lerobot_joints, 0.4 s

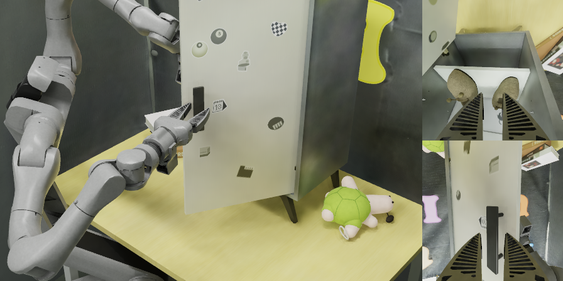R joints -76 -60 42 -135 -90 45 -31, 428 -95 519, 47 88 0, -88 47 0, 50. L joints -109 3 150 -118 -43 13 -54, 530 195 454, 58 41 -70, -67 73 -13, 39. Camera 441 -1708 1419, 1 85 -53, 100 -2 0
{"right_j1.pos": -76.0, "right_j2.pos": -59.5, "right_j3.pos": 42.0, "right_j4.pos": -134.8, "right_j5.pos": -90.5, "right_j6.pos": 45.1, "right_j7.pos": -30.7, "right_grip.pos": 41, "left_j1.pos": -108.7, "left_j2.pos": 3.3, "left_j3.pos": 150.3, "left_j4.pos": -117.6, "left_j5.pos": -42.6, "left_j6.pos": 12.7, "left_j7.pos": -54.2, "left_grip.pos": 33}

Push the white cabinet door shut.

{"right_j1.pos": -75.4, "right_j2.pos": -59.7, "right_j3.pos": 40.6, "right_j4.pos": -138.4, "right_j5.pos": -87.2, "right_j6.pos": 44.4, "right_j7.pos": -25.5, "right_grip.pos": 42, "left_j1.pos": -112.7, "left_j2.pos": 5.2, "left_j3.pos": 150.0, "left_j4.pos": -123.0, "left_j5.pos": -44.5, "left_j6.pos": 14.5, "left_j7.pos": -52.4, "left_grip.pos": 33}
